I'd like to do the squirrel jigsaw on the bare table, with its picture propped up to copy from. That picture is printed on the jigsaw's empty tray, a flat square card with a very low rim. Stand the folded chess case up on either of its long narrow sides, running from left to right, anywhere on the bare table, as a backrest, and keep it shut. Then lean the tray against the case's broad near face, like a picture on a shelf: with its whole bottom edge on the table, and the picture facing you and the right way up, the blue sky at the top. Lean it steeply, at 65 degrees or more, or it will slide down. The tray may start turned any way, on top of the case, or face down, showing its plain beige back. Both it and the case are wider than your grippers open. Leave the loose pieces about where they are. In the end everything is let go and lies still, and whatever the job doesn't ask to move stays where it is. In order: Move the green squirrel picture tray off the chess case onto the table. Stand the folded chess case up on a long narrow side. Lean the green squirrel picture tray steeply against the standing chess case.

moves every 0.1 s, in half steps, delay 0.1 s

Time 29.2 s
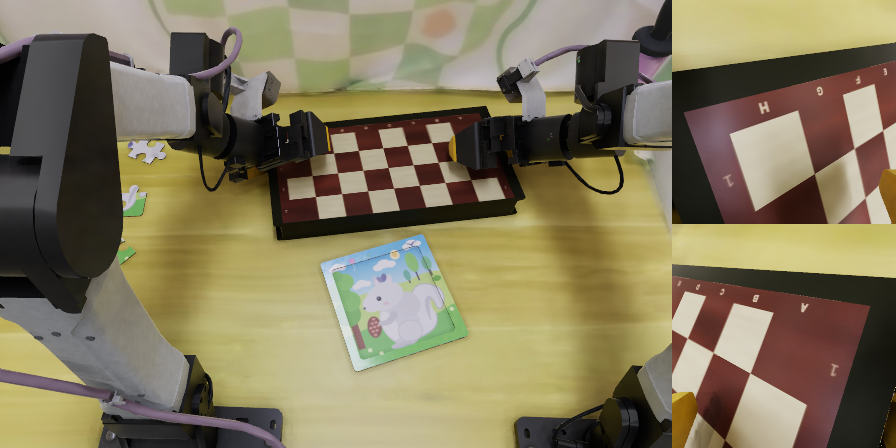C559 R547635359434561543574548546092 L484633355556574536582444488094

R459484487504488508500 L535476493506510490500
R459476487508486509500 L536470491512512489500
R458454488518486513500 L538448492525512489500
R455432494528484513500 L539424491536514491500
R456412502537486515500 L541402501546516492500
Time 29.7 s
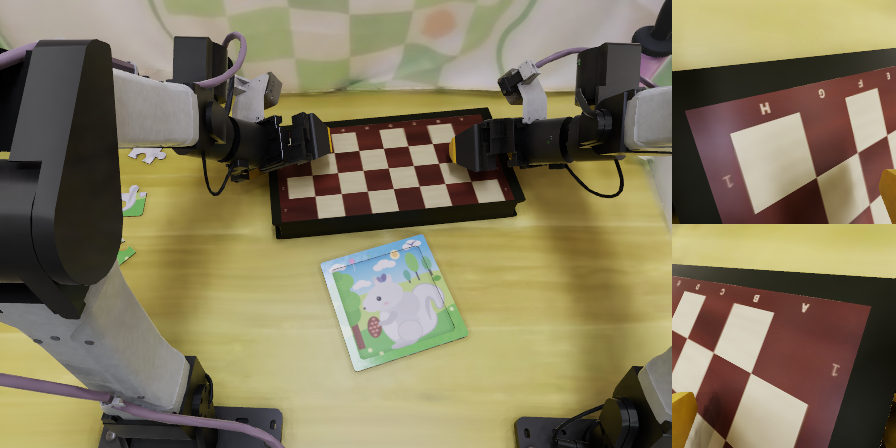C559 R547634358435561545575547546092 L484633355555573541583446485094

R460398511542486515500 L544388513553520493500
R463400516544488513500 L546386529557526491500
R466406519544490513500 L548390533558530494500
R465414520542492512500 L550396537558534494500
R465418520541494511500 L552396538559538495500
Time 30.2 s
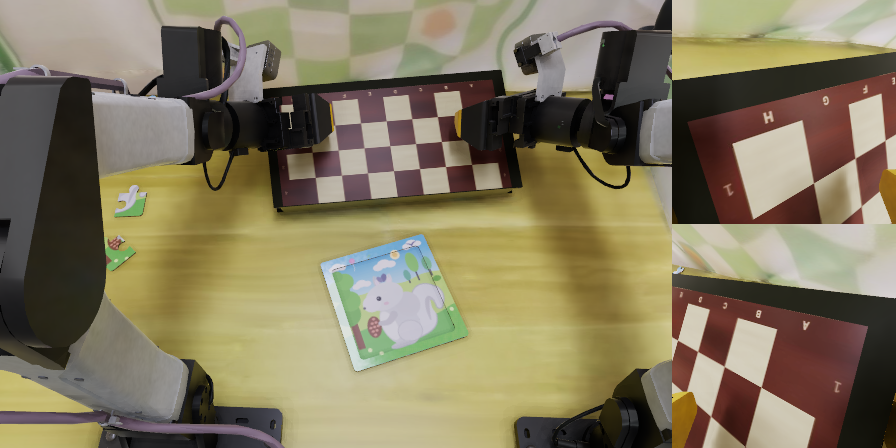C559 R547620364436545562577534554093 L485622362554560559584455469094

R463428519538496508500 L550406537560540493500
R460438516537496505500 L549418536558540494500
R454450508537494505500 L543434523555538494500
R449458504537490502500 L538444514554536495500
R450474494534488503500 L536458494552534497500
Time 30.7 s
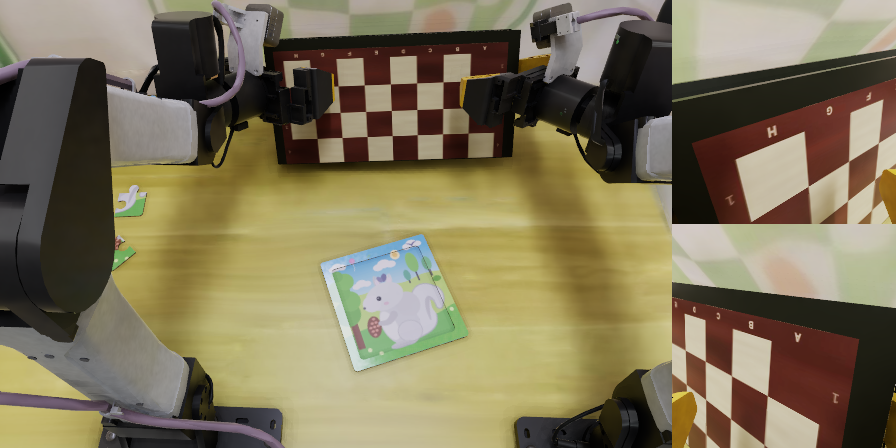C559 R549609370441526576581521555093 L486611373558536573581472449094

R451490490531486500500 L539474478549532497500
R456516484527486499500 L538498467544528498500
R460528482524486499500 L535504464540526499500
R457526482517484499500 L535502467528524500500
R459524484510486501500 L530506470517522501500
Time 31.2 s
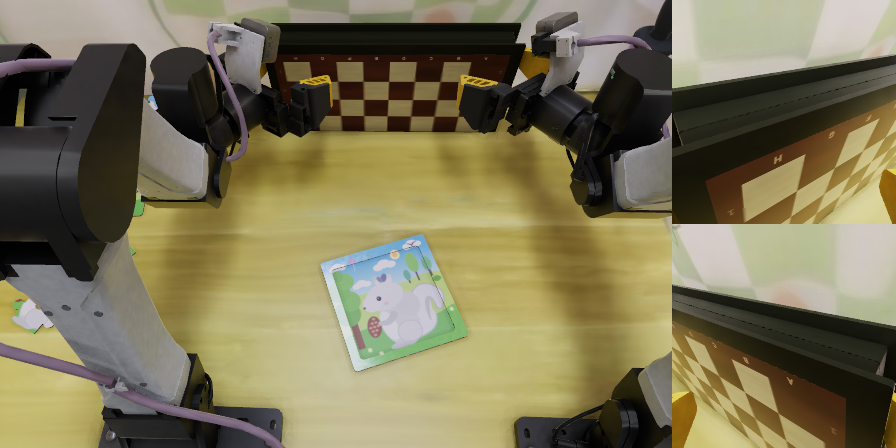C559 R548607370443508582582507557093 L486609374561511579579490440094

R463528482506488500500 L527510471512520502500
R464532483503488500500 L526514472509520502500
R466532485500488497500 L525516474506518502500
R470536483496490499500 L522518471500516503500
R473538480494492498500 L517520470497514503500
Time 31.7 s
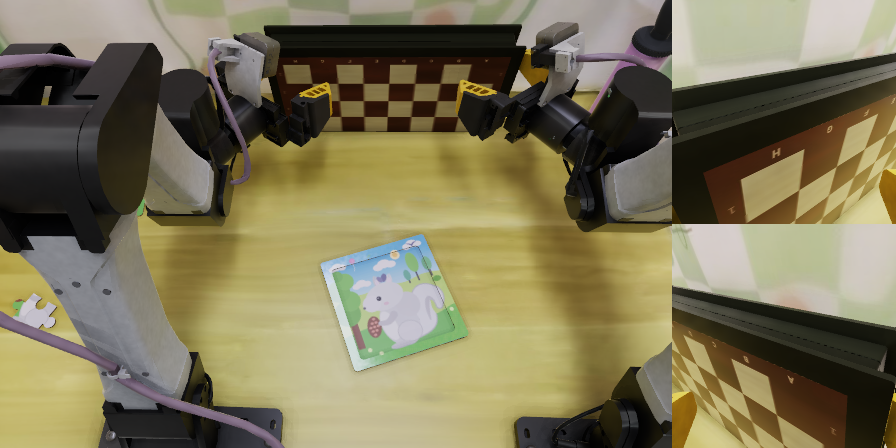C559 R548607369443502582582503557093 L486610373561504579579496439094

R475542479493494499500 L514522470496512502500
R476540482491494498500 L516520474494512500500
R475540487490494499500 L517518480494512500500
R475538489490494499500 L517516483494512500500
R475540489490494499500 L517516483494512500500
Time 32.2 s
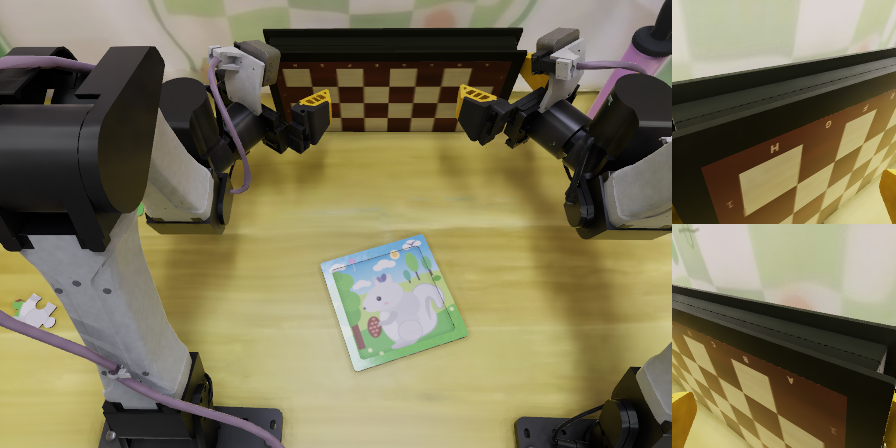C559 R548608367443501582582502557093 L486611371561503579579497439094

R475540489490494499500 L517516483494512500500
R475540489490494499500 L517516483494512500500
R476538491490492499500 L516516484494512500500
R478534489489492501500 L514514486494512500500
R479530488489490501500 L516512487494510500500
R478528486489490501500 L515510489496510499500
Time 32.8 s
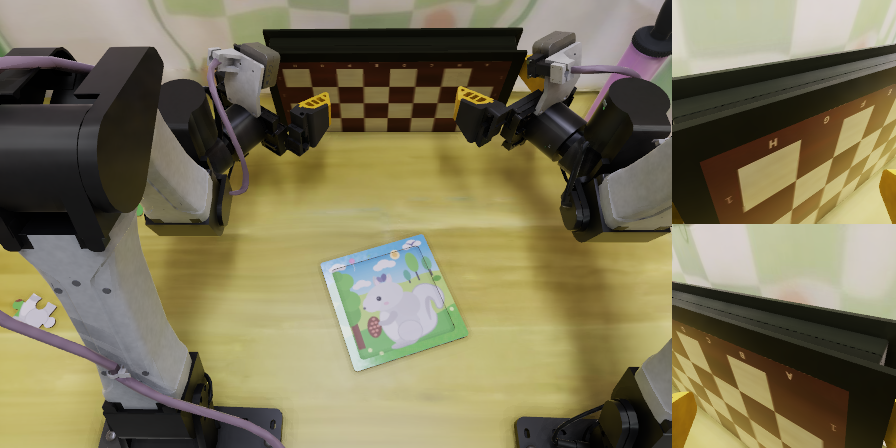C559 R548609368445501583583500555093 L486611370562504578578498438094

R479524488490490502500 L515510489496508499500
R479524488490490502500 L515510489496508499500
R479524488490490502500 L513510490496508499500
R479524488490490502500 L513510490496508499500
R479524488490490502500 L515510492496508499500
R478524486490490502500 L515508492496508499500
R479522488490488502500 L515508492496508499500
R479522488490488502500 L515508492496508499500
R478522486490488502500 L515508492496508499500
R478522486490488502500 L515508492496508499500
R480522496490488502500 L516508500496508499500
R479522506490488502500 L515508510496508499500
R478522513492488504500 L516508518496508499500
